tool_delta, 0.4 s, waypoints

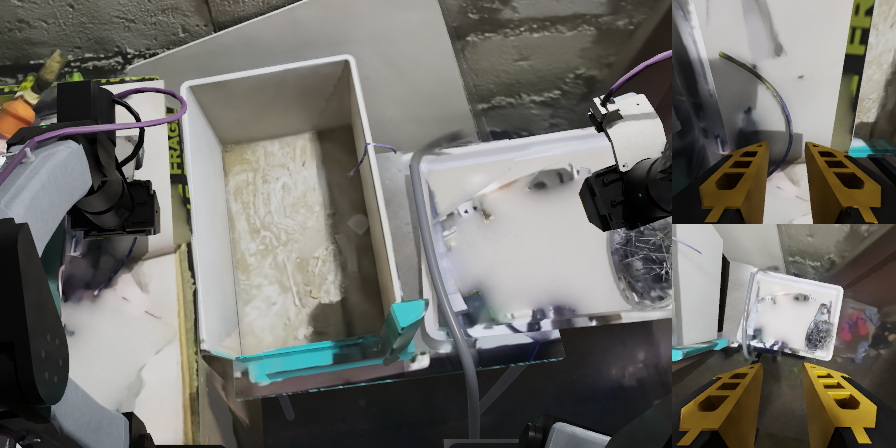R 305 702 298, -1 95 32, 94 -10 31, 35. L -277 826 310, -4 100 7, 100 3 8, 31. Camera 852, -1 94 35, 100 1 0

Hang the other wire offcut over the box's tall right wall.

R500500500500500500501 L497502519500501500499
